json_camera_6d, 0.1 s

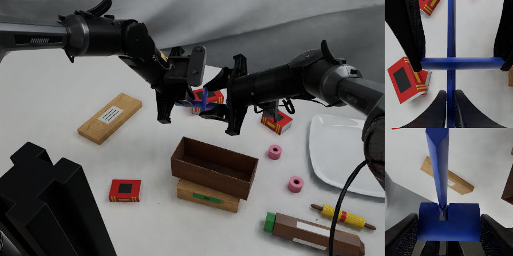R 35 -55 674, -71 14 68, -14 93 -34, 56. L -8 -61 699, 47 38 80, -16 92 -35, 8. Camera 616, 0 -70 -72
{"right": {"position": [0.035, -0.055, 0.674], "rotation": [0.686, 0.336, 0.645, -0.137, 0.931, -0.339], "gripper": 0.056}, "left": {"position": [-0.008, -0.061, 0.699], "rotation": [0.870, -0.039, -0.491, -0.156, 0.923, -0.351], "gripper": 0.008}}

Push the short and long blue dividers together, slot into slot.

{"right": {"position": [0.038, -0.055, 0.677], "rotation": [0.688, 0.340, 0.641, -0.144, 0.930, -0.339], "gripper": 0.046}, "left": {"position": [-0.008, -0.061, 0.699], "rotation": [0.871, -0.039, -0.490, -0.156, 0.924, -0.350], "gripper": 0.000}}
